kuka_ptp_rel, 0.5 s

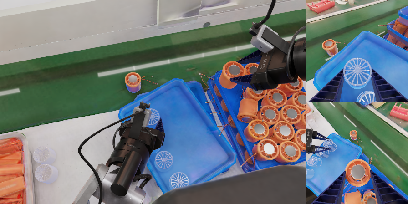R joints -22 -62 -8 -111 -89 81 -115, 415 -245 297, 40 57 -72, 79 -61 -3, 54. L joints -8 19 -39 -119 -3 51 68, 391 -16 135, 72 -45 -53, -52 -86 4, 53. Camera 144 31 885, 37 -8 -93, -21 -98 0

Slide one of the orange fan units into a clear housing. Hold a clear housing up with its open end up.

R: PTP_REL {A1 -6.42, A2 -0.19, A3 4.26, A4 -9.02, A5 3.55, A6 0.64, A7 16.89}
R: GRIP(13.4)
L: PTP_REL {A1 5.60, A2 1.98, A3 9.99, A4 -5.02, A5 19.74, A6 -11.77, A7 -15.14}
L: GRIP(12.3)
